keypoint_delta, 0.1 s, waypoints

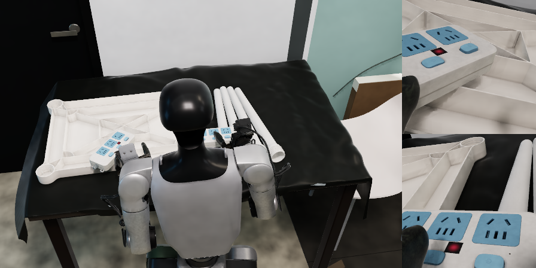R 84 922 1053, -42 16 89, 91 3 42, 71. L -229 932 969, -23 10 97, 95 -20 25, 71. Camera 1019, 0 66 75, 100 1 0

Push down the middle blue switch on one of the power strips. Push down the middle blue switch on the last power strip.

R494494498541514518470509483 L498492504459522488535501506
